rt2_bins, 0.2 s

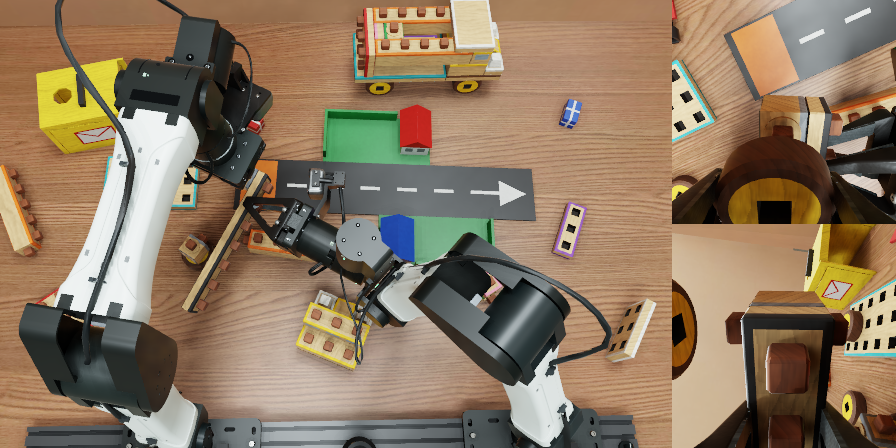R 325 150 141, 51 86 0, 15 -8 -99, 31. L 359 171 216, 18 -8 -98, -47 -88 -1, 51. Camera 18 44 908, 34 -2 -94, -3 -100 1

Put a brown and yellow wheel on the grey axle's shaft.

0 128 128 128 128 128 128 207 130 127 125 128 128 126 151
